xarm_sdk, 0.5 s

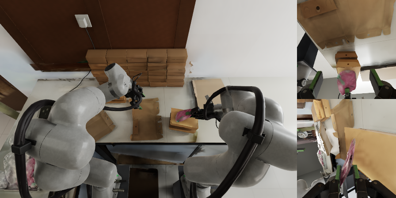R 365 -252 175, 15 85 -51, -8 -50 -86, 27. L 424 54 232, -8 -45 -89, 98 -17 -1, 91. Camera -110 -6 1099, 55 2 -84, 1 -100 -2
right.set_servo_cartesian([365.4, -252.1, 175.1, -120.6, -0.4, -9.5])
right.set_gripper_position(255)
left.set_servo_cartesian([423.7, 53.5, 231.6, -179.6, 27.1, 80.1])
left.set_gripper_position(850)

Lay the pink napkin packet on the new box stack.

right.set_servo_cartesian([365.2, -251.8, 175.5, -120.5, -0.4, -9.5])
right.set_gripper_position(62)
left.set_servo_cartesian([425.4, 51.6, 230.7, -179.9, 27.0, 80.1])
